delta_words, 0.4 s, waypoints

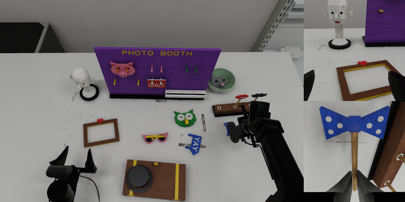R 387 847 358, 18 89 43, -24 -38 89, 6. L -298 809 237, 5 11 99, 100 -2 -5, 88. Camera 908, -1 87 49, 100 1 0

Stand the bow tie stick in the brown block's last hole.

R left 34 up 28 away 36 tipaway 24 cw 31 tipleft 29 close 6 L right 0
